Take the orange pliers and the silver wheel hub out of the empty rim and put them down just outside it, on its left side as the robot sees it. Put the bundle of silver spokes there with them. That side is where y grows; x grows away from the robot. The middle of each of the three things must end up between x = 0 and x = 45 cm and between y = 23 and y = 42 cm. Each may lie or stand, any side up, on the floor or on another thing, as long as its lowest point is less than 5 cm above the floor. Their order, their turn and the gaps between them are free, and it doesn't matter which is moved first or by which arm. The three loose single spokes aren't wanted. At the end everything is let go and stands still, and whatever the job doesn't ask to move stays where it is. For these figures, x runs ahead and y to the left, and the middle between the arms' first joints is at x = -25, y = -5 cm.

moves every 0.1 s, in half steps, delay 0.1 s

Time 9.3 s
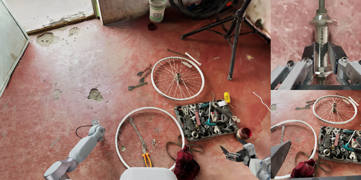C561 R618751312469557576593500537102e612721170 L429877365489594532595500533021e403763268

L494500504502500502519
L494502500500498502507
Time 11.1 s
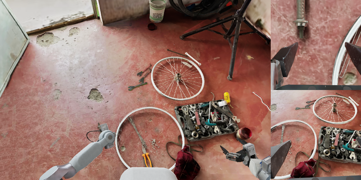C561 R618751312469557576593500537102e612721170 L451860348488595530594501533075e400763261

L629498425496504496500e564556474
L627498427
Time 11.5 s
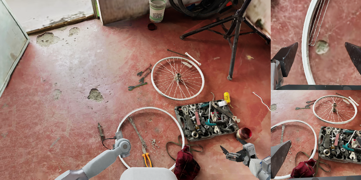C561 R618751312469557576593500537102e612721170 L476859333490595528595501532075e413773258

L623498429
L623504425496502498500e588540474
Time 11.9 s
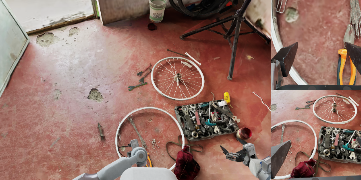C561 R618751312469557576593500537102e612721170 L501858320491596527595500531075e429781255

L586518442496502498500
L557528458
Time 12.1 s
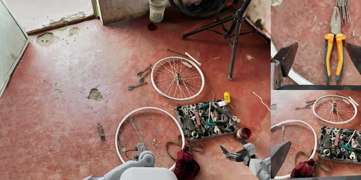C561 R618751312469557576593500537102e612721170 L512859314492596526595500530075e437784253

L540532471
L515524483
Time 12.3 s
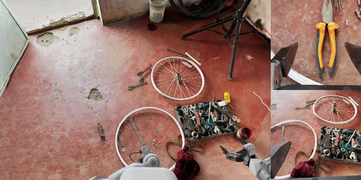C561 R618751312469557576593500537102e612721170 L517862311493596525595500530075e441784253

L503510490
L498502498
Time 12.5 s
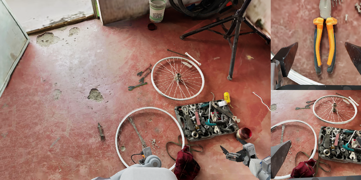C561 R618751312469557576593500537102e612721170 L519864309492597525596500530075e443785252

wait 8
L506520506
L513540513
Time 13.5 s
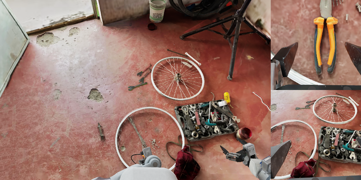C561 R618751312469557576593500537102e612721170 L519864309492597525595500530075e443785252

L509556517
L505558520
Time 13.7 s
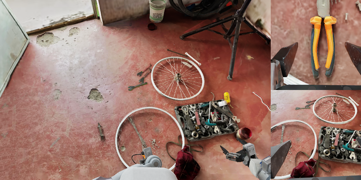C561 R618751312469557576593500537102e612721170 L521869310493597525595499530075e445785253

L497552516
L497542512e504496524
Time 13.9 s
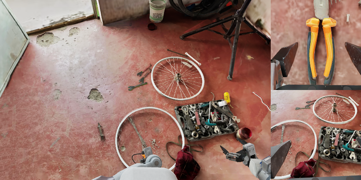C561 R618751312469557576593500537102e612721170 L521873312493597525595499530075e446785253

L497526510e498494526
L497514508
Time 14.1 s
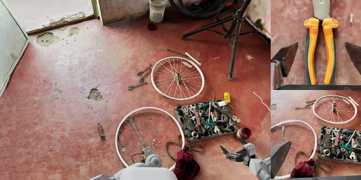C561 R618751312469557576593500537102e612721170 L521878313493597524595500530075e447785256

L496508506500502502460
L496504502500502500460
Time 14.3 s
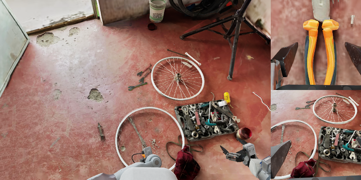C561 R618751312469557576593500537102e612721170 L521880313492597525595500530070e447784257

L500500504500502500460
L500500502500500500460
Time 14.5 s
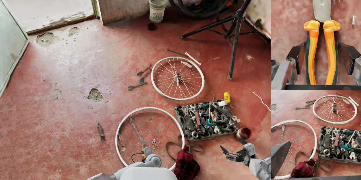C561 R618751312469557576593500537102e612721170 L521880313492597525596500530050e447784257

L500500502500500500460
L500500502500500500460
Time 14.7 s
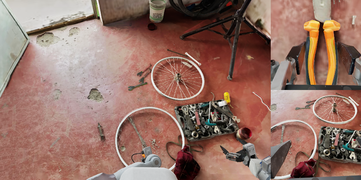C561 R618751312469557576593500537102e612721170 L521880313492597525596500529050e447784257

L500484502
L500470504
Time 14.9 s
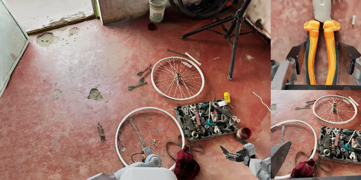C561 R618751312469557576593500537102e612721170 L520880313492597524596500530050e447784257

L505448508
L505434512e483494521
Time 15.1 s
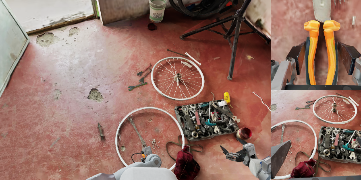C561 R618751312469557576593500537102e612721170 L520877313491597524595501530050e446784257

L507432518e484492527
L507436522
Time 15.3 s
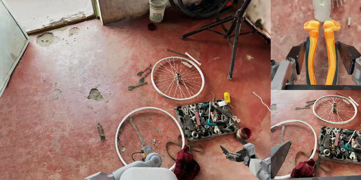C561 R618751312469557576593500537102e612721170 L520871313491597523595501530050e445784259

L507462512
L505484508
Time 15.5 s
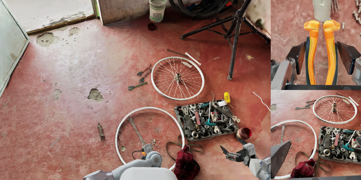C561 R618751312469557576593500537102e612721170 L520866315492597524595501530050e444783260

L500496506
L502496504
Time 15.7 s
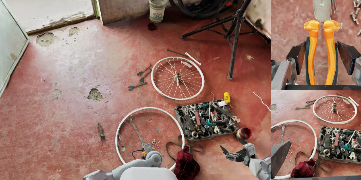C561 R618751312469557576593500537102e612721170 L520865315492597524595500530050e444783261

L502496504
L502496504
L502496504
L502496504
L502496504
L502496504
hold
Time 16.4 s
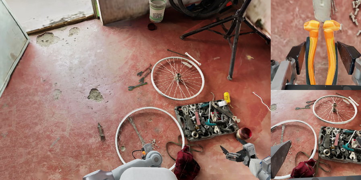C561 R618751312469557576593500537102e612721170 L520865315492597524595500530050e444783261

hold
hold
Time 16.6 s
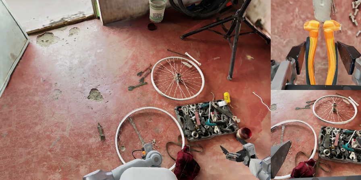C561 R618751312469557576593500537102e612721170 L520864315492597525596500530050e444783261

hold
L468494500500488500490
L438488500500478500490
L400486501500466500490
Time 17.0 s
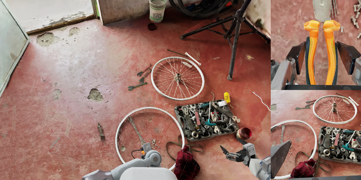C561 R618751312469557576593500537102e612721170 L517863316491597524594500534050e441783260

L386484498500458500490
L374488501500454500490
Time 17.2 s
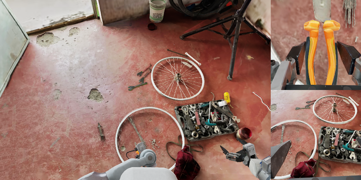C561 R618751312469557576593500537102e612721170 L506862316488597523588500547050e435782257

L374492499500454498490
L370494501500454500490
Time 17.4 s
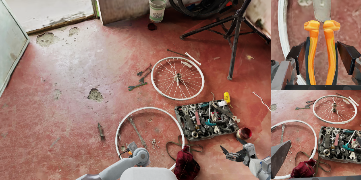C561 R618751312469557576593500537102e612721170 L496861316485597521582500557050e430781255

L370496503500456502490e419468490
L370496509502456502490
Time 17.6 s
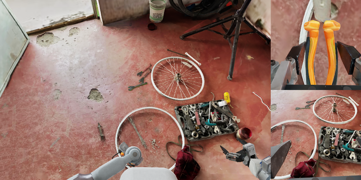C561 R618751312469557576593500537102e612721170 L479861316481597517568500573050e418777254

L368500501500454500490
L366502499500454500490
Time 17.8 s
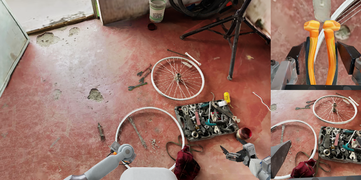C561 R618751312469557576593500537102e612721170 L466860317479597514556500583050e412774251

L366502503500452502490
L366512501500452502490
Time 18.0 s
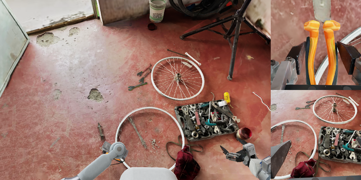C561 R618751312469557576593500537102e612721170 L453860317477597510541500591050e406772248

L366522501500454502490
L377538496500458502490
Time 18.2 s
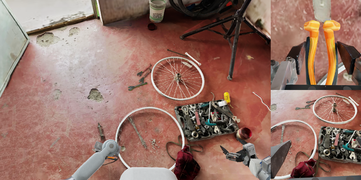C561 R618751312469557576593500537102e612721170 L441861317476597507525500597050e403769245

L393552495500462502490
L429564491498478502490
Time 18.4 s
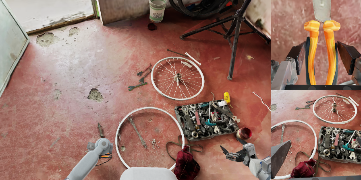C561 R618751312469557576593500537102e612721170 L430865318475597504512499599050e401768242

L455568493496492502490
L485558491e526520494
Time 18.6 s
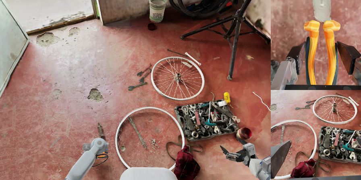C561 R618751312469557576593500537102e612721170 L423871318474597502506499600050e402769241

L489544493e524516494
L494528494
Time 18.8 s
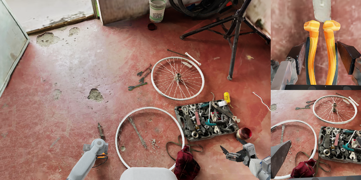C561 R618751312469557576593500537102e612721170 L423876318475597501506500600050e404771241

L495518492
L496510494500500502520
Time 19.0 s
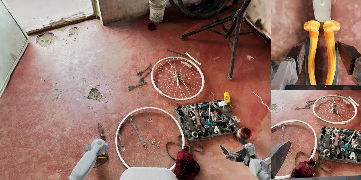C561 R618751312469557576593500537102e612721170 L422878318475597501505500600050e405772241

L498506494500500502520
L498506494500500500518
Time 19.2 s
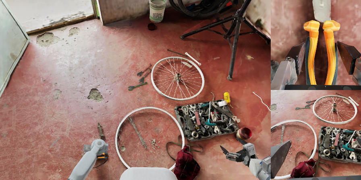C561 R618751312469557576593500537102e612721170 L422879318474597502505500600051e406772241

L499506492498500500506
L497504492
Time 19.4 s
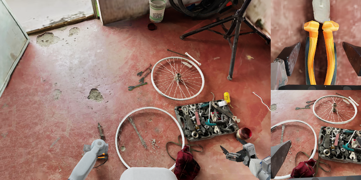C561 R618751312469557576593500537102e612721170 L422879318474597502505499600069e406772241

L497504492
L498504494
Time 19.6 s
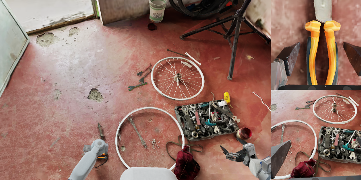C561 R618751312469557576593500537102e612721170 L422879318474597501505500600069e406772241

L498504494
L498504494
L498504494
L498504496
hold
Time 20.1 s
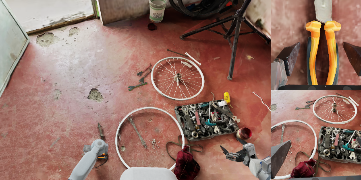C561 R618751312469557576593500537102e612721170 L422879317474597501505500600069e406772241

hold
hold
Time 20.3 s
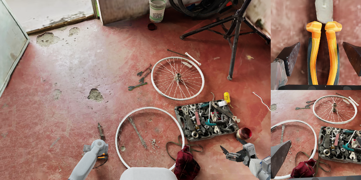C561 R618751312469557576593500537102e612721170 L422879317474597501505500600069e406772241

hold
L506476500
L514454499
L531422508502512500473
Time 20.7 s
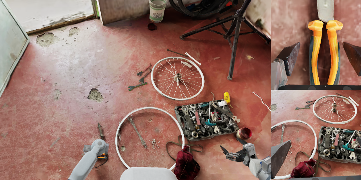C561 R618751312469557576593500537102e612721170 L423877317474597500505501600069e405771241

L545404513502524500473
L581418539502536498480
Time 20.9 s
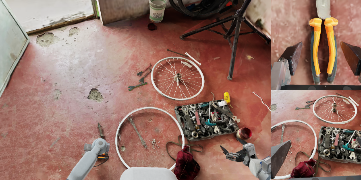C561 R618751312469557576593500537102e612721170 L426869316473596501510502599055e403770242

L610438561504544498494
L627462569502546498500
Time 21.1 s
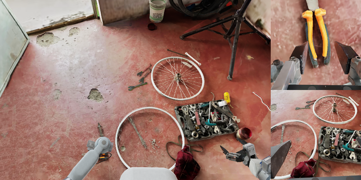C561 R618751312469557576593500537102e612721170 L434862321474596505524501597043e403769245

L627478569502546498500
L619488572502544500500
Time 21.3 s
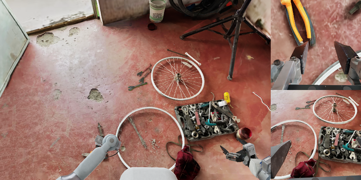C561 R618751312469557576593500537102e612721170 L444859326476597509536501593042e406771250

L615494568500544500500
L617496570500544500500
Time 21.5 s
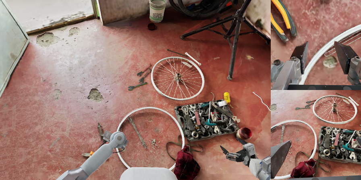C561 R618751312469557576593500537102e612721170 L460857335478597514554500584042e414774260

L615496572500544502500
L615498570500542502500
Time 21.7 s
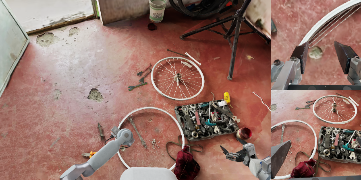C561 R618751312469557576593500537102e612721170 L472857341481597517567500574042e421775267

L611500571500542500500
L594508562500536500500
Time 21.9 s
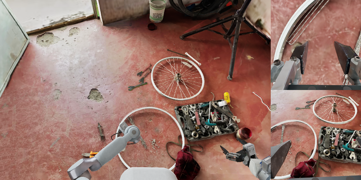C561 R618751312469557576593500537102e612721170 L485857349484597520578500562042e429775274

L580512553500530502500
L555522536500520502500e539480549
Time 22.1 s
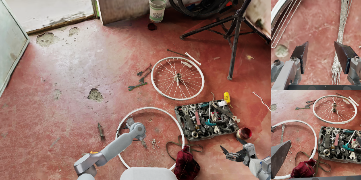C561 R618751312469557576593500537102e612721170 L495858354487597522586500552042e435773280

L538528527500512502500e527480542
L507518516
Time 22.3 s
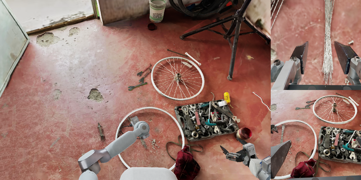C561 R618751312469557576593500537102e612721170 L501860358489597523589499546042e439772285

L500506506
hold
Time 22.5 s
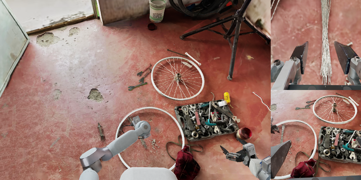C561 R618751312469557576593500537102e612721170 L502861359488597523590500544042e441771287

hold
hold
